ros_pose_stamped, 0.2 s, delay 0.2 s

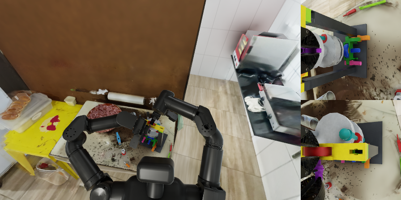R 482 21 317, 8 25 -96, -93 38 2, 18. L 420 55 295, 40 -17 -90, 38 92 -1, 9. Camera -121 26 1207, 68 1 -73, 4 -100 2
right_pose: {position: {x: 0.4822, y: 0.0211, z: 0.3166}, orientation: {x: -0.552, y: 0.823, z: 0.081, w: 0.105}}
right_gripper: {position: 0.0181}
left_pose: {position: {x: 0.4198, y: 0.0549, z: 0.2949}, orientation: {x: 0.189, y: 0.956, z: -0.047, w: 0.221}}
left_gripper: {position: 0.0090}

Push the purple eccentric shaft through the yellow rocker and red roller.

right_pose: {position: {x: 0.4820, y: 0.0213, z: 0.3165}, orientation: {x: -0.552, y: 0.823, z: 0.081, w: 0.105}}
right_gripper: {position: 0.0000}
left_pose: {position: {x: 0.4256, y: 0.0522, z: 0.2946}, orientation: {x: 0.189, y: 0.956, z: -0.048, w: 0.221}}
left_gripper: {position: 0.0000}
